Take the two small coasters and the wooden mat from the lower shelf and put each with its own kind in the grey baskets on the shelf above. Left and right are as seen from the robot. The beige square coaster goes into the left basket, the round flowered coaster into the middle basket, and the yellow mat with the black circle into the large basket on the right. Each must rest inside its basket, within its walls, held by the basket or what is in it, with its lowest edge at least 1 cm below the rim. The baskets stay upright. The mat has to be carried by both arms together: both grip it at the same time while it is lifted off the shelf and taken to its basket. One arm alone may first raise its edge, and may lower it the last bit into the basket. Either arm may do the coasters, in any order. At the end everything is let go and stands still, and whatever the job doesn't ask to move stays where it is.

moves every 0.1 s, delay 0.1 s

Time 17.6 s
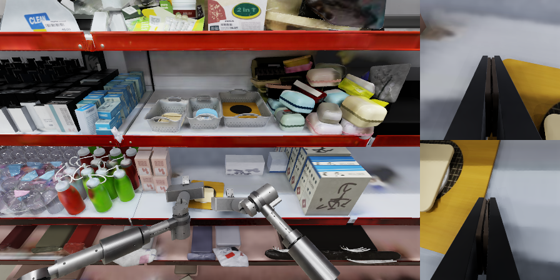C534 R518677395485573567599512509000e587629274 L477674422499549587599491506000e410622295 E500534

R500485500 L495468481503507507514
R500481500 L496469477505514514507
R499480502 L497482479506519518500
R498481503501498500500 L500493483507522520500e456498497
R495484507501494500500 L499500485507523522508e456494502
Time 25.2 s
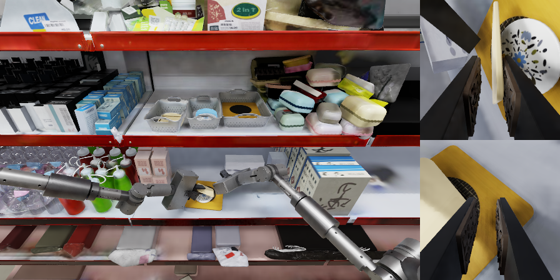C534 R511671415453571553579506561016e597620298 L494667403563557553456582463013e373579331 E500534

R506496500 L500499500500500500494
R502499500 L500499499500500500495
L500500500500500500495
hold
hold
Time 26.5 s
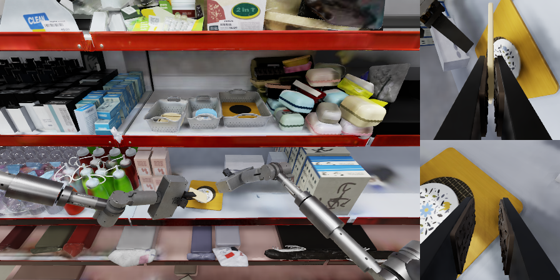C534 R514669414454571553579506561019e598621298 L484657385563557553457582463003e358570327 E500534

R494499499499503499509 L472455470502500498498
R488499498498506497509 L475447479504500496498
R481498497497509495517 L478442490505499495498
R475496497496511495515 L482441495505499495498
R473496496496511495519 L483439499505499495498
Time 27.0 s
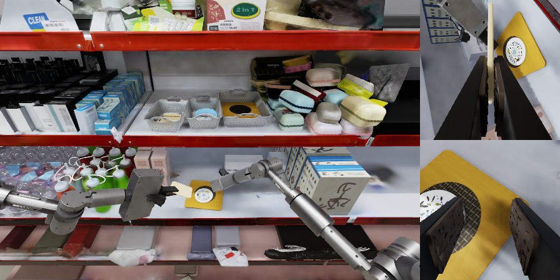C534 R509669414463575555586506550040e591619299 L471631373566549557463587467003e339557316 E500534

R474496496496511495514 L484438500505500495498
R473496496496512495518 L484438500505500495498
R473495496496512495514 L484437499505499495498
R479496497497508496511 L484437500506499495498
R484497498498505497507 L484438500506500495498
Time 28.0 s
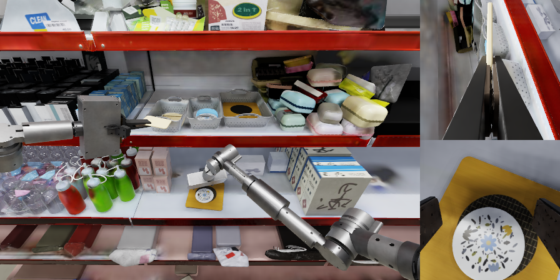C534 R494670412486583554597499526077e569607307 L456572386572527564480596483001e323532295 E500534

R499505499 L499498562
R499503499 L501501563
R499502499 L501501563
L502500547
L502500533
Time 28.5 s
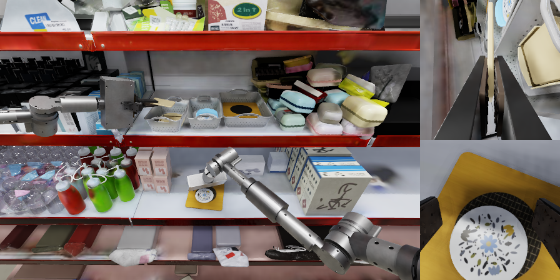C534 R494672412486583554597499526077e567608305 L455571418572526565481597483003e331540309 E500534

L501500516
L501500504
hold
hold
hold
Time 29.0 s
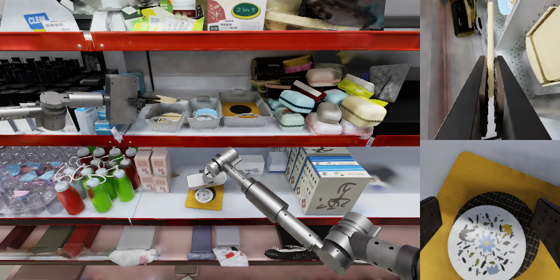C534 R494672412486583554597499526077e567608305 L456571424572526564481597483003e334541313 E500534

hold
L500505500499500502498
L500511501497500504498
L501515501495500506498
L501517501494500507498
L501517502494500507498
L502518502494500508498
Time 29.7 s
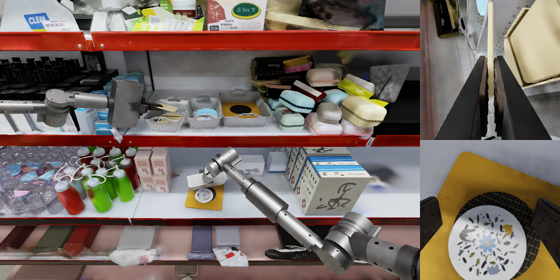C534 R494672412486583554597499526077e567608305 L456580424569538561472593475003e338532316 E500534

L502513501496500506498
L502507501497501504498
L500505500498501502509
L500501499500500501508
R500501500 L499502498500500500511
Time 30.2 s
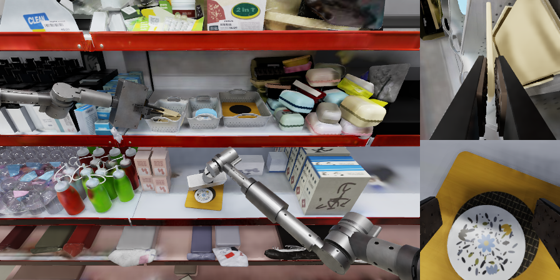C534 R494672412486583554597499526077e567608305 L457585425566547558465588469007e343523319 E500534

R500502500e495501495 L500499499500500500508
R500502500e495501495 L494497495
R499503498 L490494491
R500505499 L488493490
R500507500 L488494490
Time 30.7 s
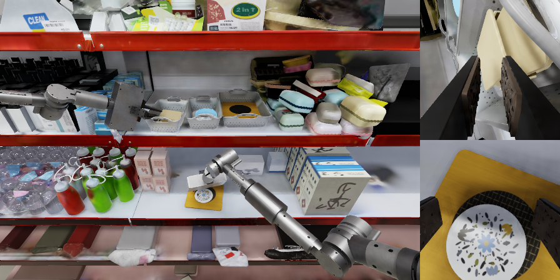C534 R494673412486583554597499526077e566608304 L454584422566547558464588469016e341522316 E500534

R500507500 L491487493
R500506500 L494479497
R500506500 L491471493503500496500
R500506500 L487466488506500493500
R500505497 L478478481505499493500
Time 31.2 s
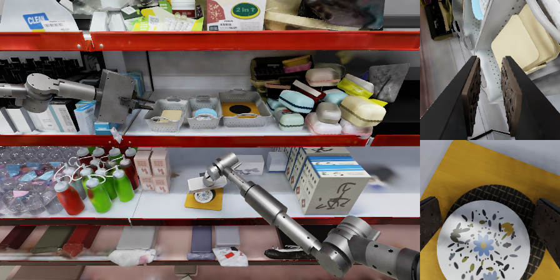C534 R494676412486583554597499526077e566608304 L450573417568543559468590472016e335519309 E500534

R501503495 L475485476505499494500
R502503495 L473494472502499497500
R502503495 L472500471
R501503496 L478500477
R500504498 L485501484
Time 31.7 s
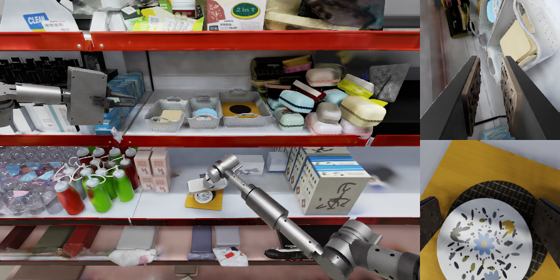C534 R494676411486582555597500525077e566610302 L438565405570534562474594478016e323525292 E500534

R500503499 L493502492
L497502498
hold
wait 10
R500501497
R499501496
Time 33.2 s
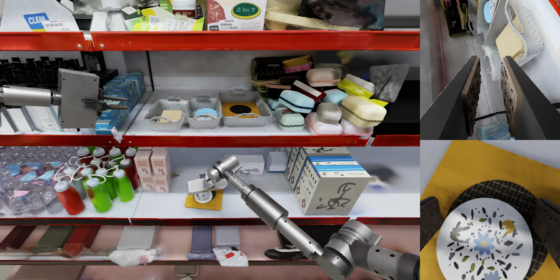C534 R494676411486582555597500525077e566610302 L435566402570534562474594477016e321524288 E500534

R500501497
R501501498
R501502498
R500502499
hold
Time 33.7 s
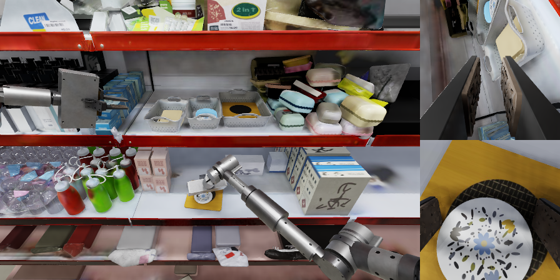C534 R494676410486582555597500525077e567610301 L435566402570534562474594477016e321524288 E500534

hold
hold
R500497499
R499493499
R500496499
hold
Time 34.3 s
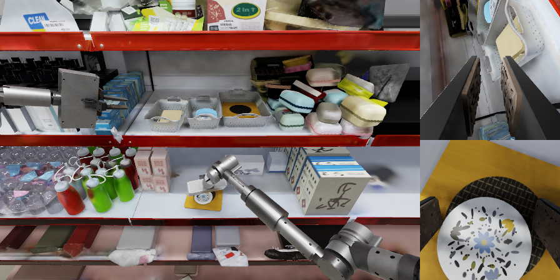C534 R494676409486583554597499526077e566610301 L435566402570534562474594477016e321524288 E500534

hold
hold
R498499502
R497498504
R498499503
R499501502
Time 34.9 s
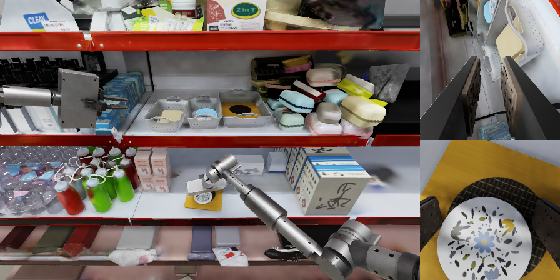C534 R493676409487583554597499526077e566609302 L435566402570534562474594477016e321524288 E500534

R500502501
R500503500
R500502500
hold
hold
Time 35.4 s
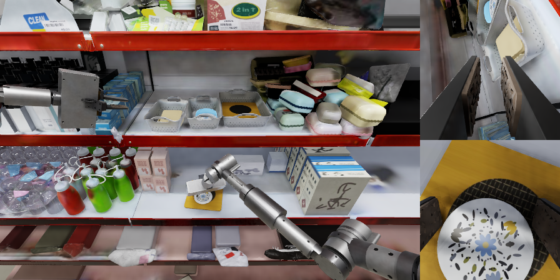C534 R493677410487583554597499526077e566609302 L435566402570534562474594477016e321524288 E500534

hold
R499501500
hold
R500501498
R500501496
R500502497
R501503498
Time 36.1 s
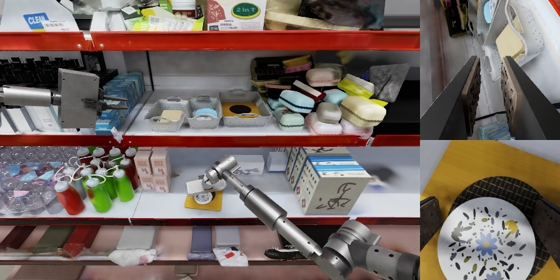C534 R493677409486583554597499526077e566610302 L435566402570534562474594477016e321524288 E500534

R500502499
hold
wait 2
R500500499500500500495
R500500499500500500495
R500501500500500500490
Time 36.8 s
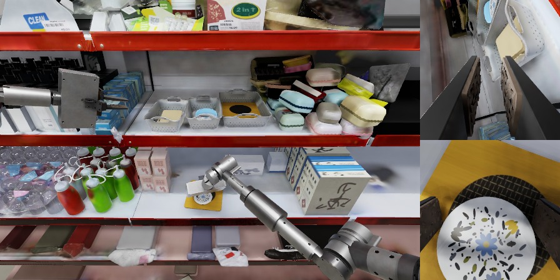C534 R493677409486583554597499526076e566610301 L435566402570534562474594477016e321524288 E500534

R500500500500500500495
R500500500500500500491
R500500500500500500495
R500500500500500500495
R500500500500500500495
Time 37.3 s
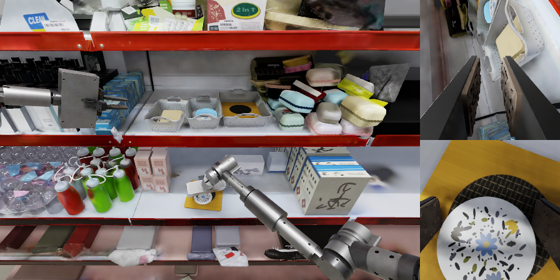C534 R493677409486583554597499526076e566610301 L435566402570534562474594477016e321524288 E500534

R500500500500500500505
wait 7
R500496500
R500492500
R500487499
R500482499
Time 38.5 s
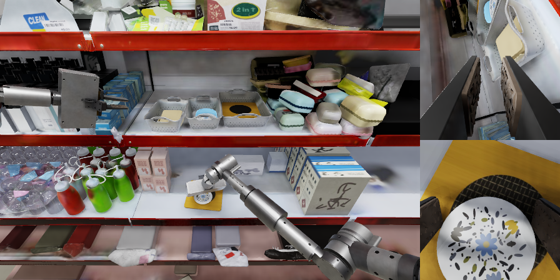C534 R493675409486583554597499526076e566611301 L435566402570534562474594477016e321524288 E500534

R501476489
R502472479501499501500
R508469465504497502500
R514467454507496502500
R516463453508496503500
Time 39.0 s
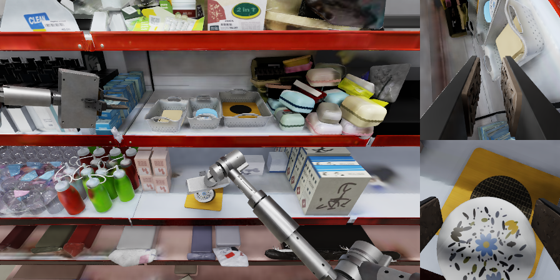C534 R495660398483580557596500528076e571618292 L435566402570534562474594477016e321524288 E500534

R515458457509496503500
R511449471510498503500
R507443482509499503500e513506495
R503438493509500503500e506499509
R501437499509500503500
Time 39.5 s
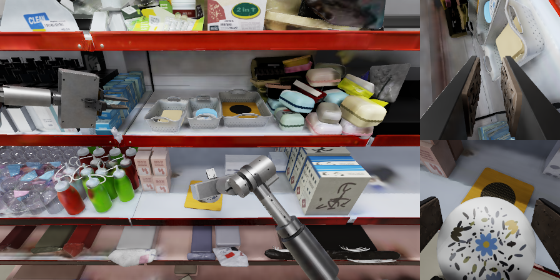C534 R500634381477569569594499533076e579626279 L435566402570534562474594477016e321524288 E500534

R500435501509500503500
R499435501508501503500
R499434502508501503500
R499433502509500503500
R499434503509501503500
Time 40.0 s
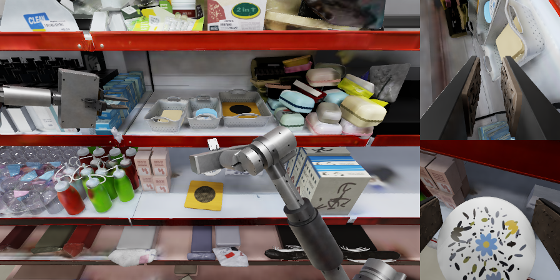C534 R500601381474556578595499532076e575621288 L435566402570534562474594477016e321524288 E500534

R499435503508501503500
R497438515508500503500e487477530
R496442527508500503500
R496460544506501502500
R494476556503501501500
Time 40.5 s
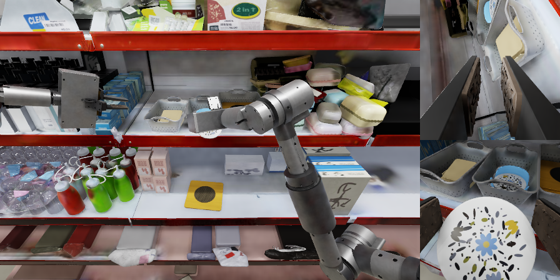C534 R499570390472543586595500531076e568611302 L435566402570534562474594477016e321524288 E500534

R494490562
R493495563e493479518
R494499563e493478517
R493500562
R495498548
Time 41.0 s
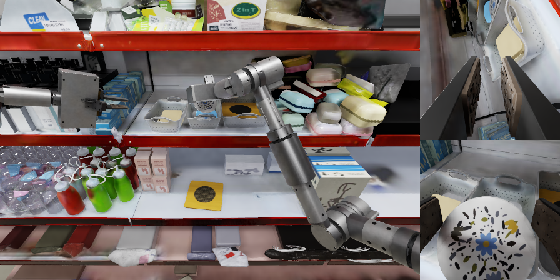C534 R496567422473542587595500530076e565599313 L435566402570534562474594477016e320524288 E500534

R498498534
R499498517
R500498504
L500502500
L500503500
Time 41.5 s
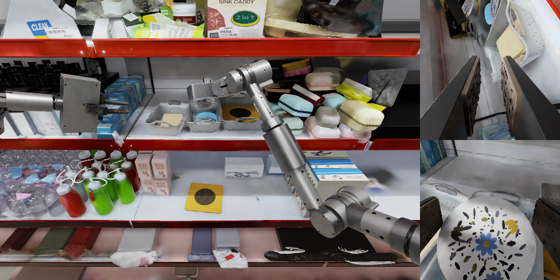C534 R496570431473542587595500530076e566594313 L436569397570535562474594477016e321526284 E500534

L500503500
hold
hold
hold
hold
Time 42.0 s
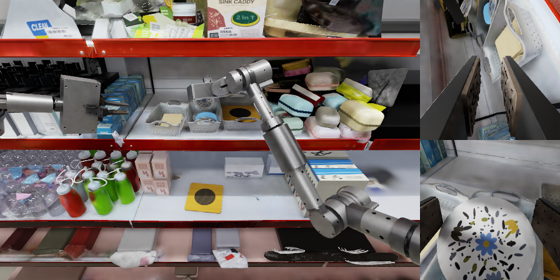C534 R496570431473542587595499530076e566594313 L436569397570535562474594477016e321527284 E500534

R500506501498500500500
R500514501496500499500
R499521501495500498500
R499526501493500498500
R500528501492500498500
R500528501492500497500
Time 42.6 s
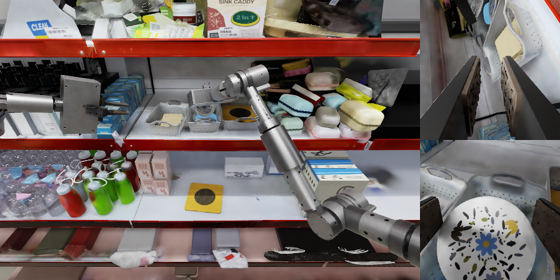C534 R496580432474550583595500530076e564594312 L436570397570535562474594477016e321527284 E500534

R499521501495500498500
R499515501496500499500
R500507501
hold
hold
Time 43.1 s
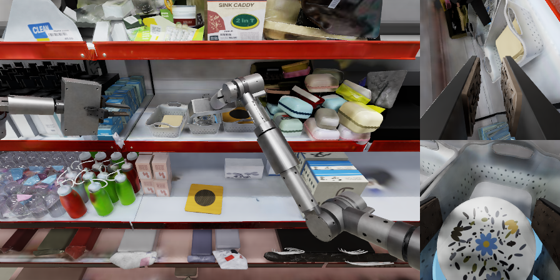C534 R496590432475557579595499531076e563594311 L436571397570535562474594477016e321528284 E500534

hold
hold
R499500501500500500490
R499499502
R499499502500500500514
R499499502
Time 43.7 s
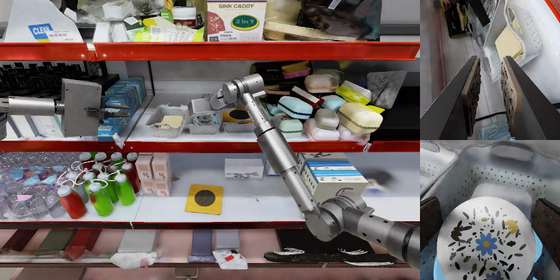C534 R495588437475556579595500531076e562592315 L435569402570535562474594477016e320526288 E500534

R500484499504500501500e501499496 L497501486
R500467496510500503500 L495502471
R506466477511500504500 L492508456
R511471458510500503500 L489511447499499499500
R514485447505500502500 L490528451493493495505
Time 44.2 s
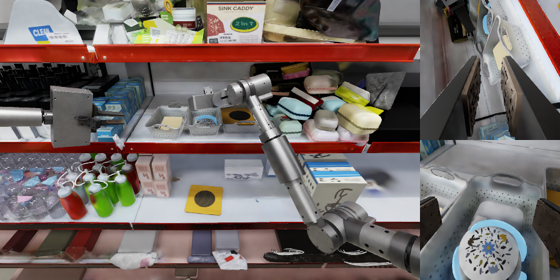C534 R496576431473544585595500531078e563598311 L434570388571533562474594478016e316528279 E500534

R516496443 L491544459487487492505
R516501441 L495553474483483490509
R516502441e515524474 L499556486482481488508
R516505442e519523476 L502556494482480487510
R518507443 L505555496481481487508
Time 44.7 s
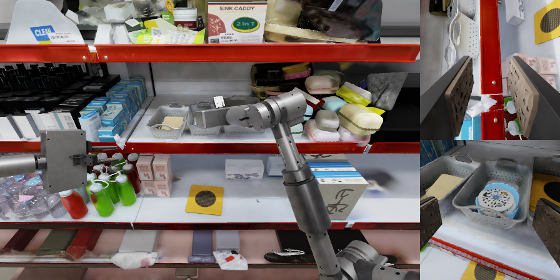C534 R504574400472542586595500531078e568612295 L430594374558540571499587451031e313542269 E500534

R516523450498498498500 L505554498482481487509
R514538458496496497500e530523469 L505554498482481487507
R511552474495496496495e536520473 L506555497482481487510
R508559486495496495495 L505555497482480487508
R506563492494495495495 L508553499482480487508
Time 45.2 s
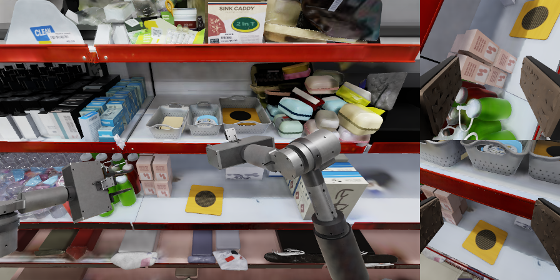C534 R511591379470547583593497536075e580623280 L432623373542553574539562432049e320569275 E500534

R506563494494495496500 L512551502482481486506
R507563495494495496495 L521545508482482485507
R506563494494495495500 L528541512482482485505
R505562495494495495495 L540529519484484484500
R505562495494495496500 L548521525485486484500
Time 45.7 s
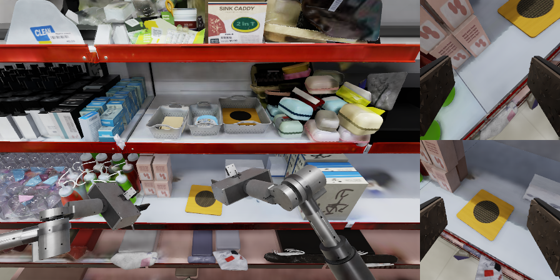C534 R513624376466558574589495545067e593629269 L441648377533567566574524438060e337594282 E500534

R504561504491501500500 L551513528487488485500
R501560513489506503500e489499493 L552509529489489486500
R495545526487514509500e469496502 L552508529489489486500
R491533536486521514500 L552509528489489486500
R488530539487522514500 L549516526489490487500
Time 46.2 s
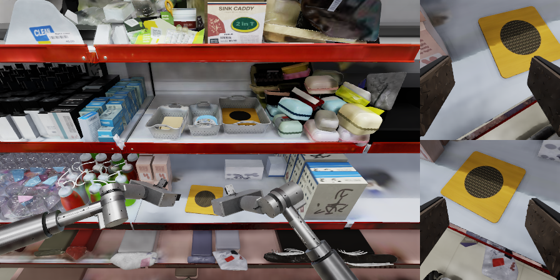C534 R514652381469569565592506538065e593629265 L464655390537572558588493453060e360607296 E500534

R489535537488521513500 L546524524490491487500
R492531521494511508500 L527526513495495493500
R496527505498502502500 L509525503
R500520500e509500504 L502520499
R500515500e510500504 L499516499
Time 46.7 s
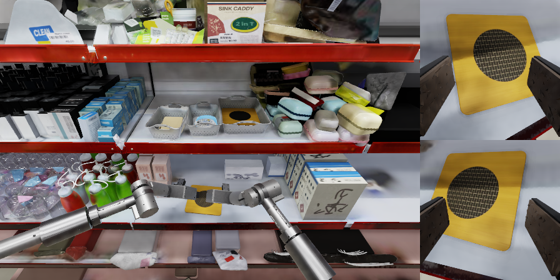C534 R510669395474574562596527509065e580625273 L481667399542573554590473466060e378612302 E500534

R501510501 L499511499
R500508500 L500508499
R500506500 L500506499
R500504500 L500505499
L500503499
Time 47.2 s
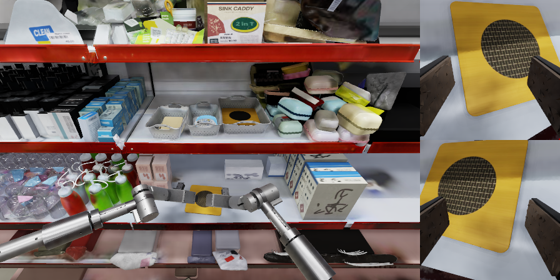C534 R510673396473574562596526509065e582626274 L480672400541573554590474467060e379613301 E500534

hold
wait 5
R499503504 L501505503499500499500
R498507508501500500500 L501510506
R499510506 L501512505
R500511502 L501511501
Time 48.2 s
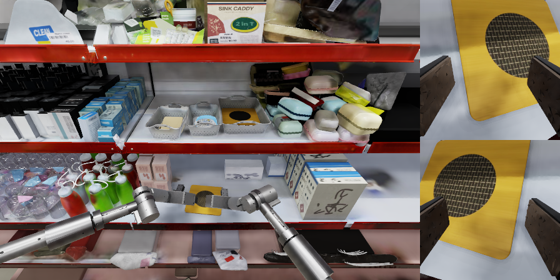C534 R509676397473573562596526510065e582625275 L480676401542574553590473467060e380613301 E500534

R500510500 L500510500
R500508500 L500508500
R500507500 L500507500
R500506500e506500504 L501506500
R500503500500500500480e506500504 L500503500499499500485
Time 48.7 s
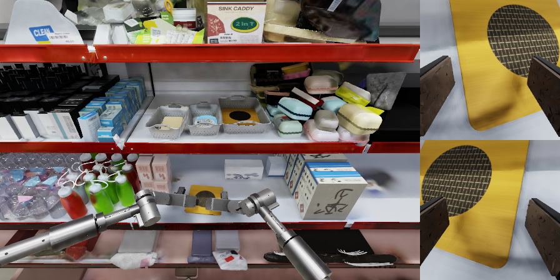C534 R509680398473573563596527510065e582625275 L481680401542574553590473467060e381614301 E500534

R500499501500499499480 L500500499499499500485
R500499499500499499476 L500499499500500500478
R500499500500500500482 L500499500500500500482
R500499500500500500492 L500498500500500500492
R498498499 L502498499
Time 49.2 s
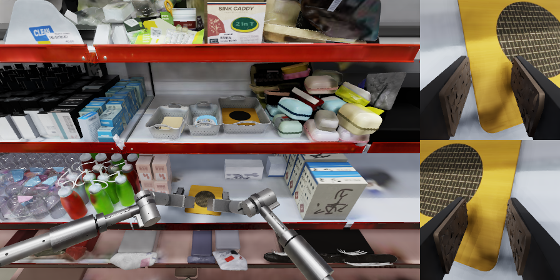C534 R512682398475574563596524510031e584625276 L479682402540575553591474468032e381613301 E500534

R498494500496500501500 L502495499496500500500
R499492499492500502500 L502491499492500500500
R499487500489500502500 L503486500489499500500
R499484501487500502500 L503483501487499501500
R498485502489499502500 L503485501489500501500
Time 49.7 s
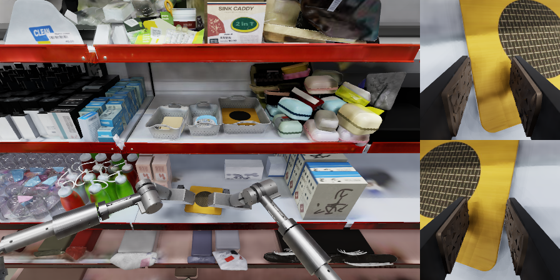C534 R512679397474581552596527506030e583624281 L479679401538582543592472472030e382610306 E500534

R498488501492499501500 L503488501492500500500
R498494500496500501500 L503493500496500500500
R498497501 L503496500
L502498500
L502499500
